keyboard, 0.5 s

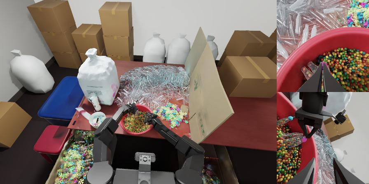R 75 1010 658, -55 9 83, 35 -88 33, 31. L -18 1076 761, 53 69 50, 71 -2 -71, 1. Camera 1206, 0 74 68, 100 0 0

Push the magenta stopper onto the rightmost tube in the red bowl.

L> a1 f2 w1 x1
